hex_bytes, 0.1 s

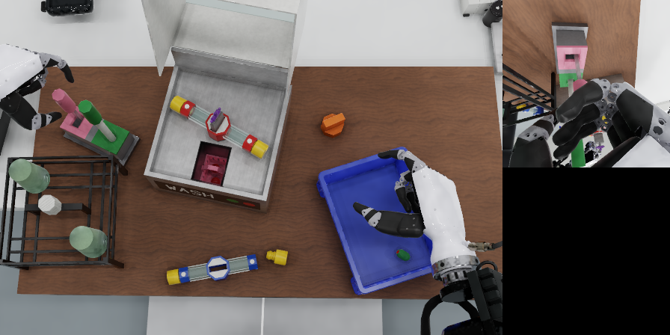R 147 798 194, -85 24 47, 45 -14 88, 72, tips -57 99 189, -59 187 202, -63 120 151, -83 124 141, -103 129 132. L -309 808 333, 65 75 -10, 32 -15 94, 48, tips 35 105 188, 38 187 198, 43 127 147, 64 131 139, 85 135 132. Camera 976, -3 96 26, 100 3 0

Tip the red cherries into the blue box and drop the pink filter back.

8008008008008008002B48008008008008008008008008008008008008008008007FB7F9801800800800FD3800800800800800800800800800800800800800800800
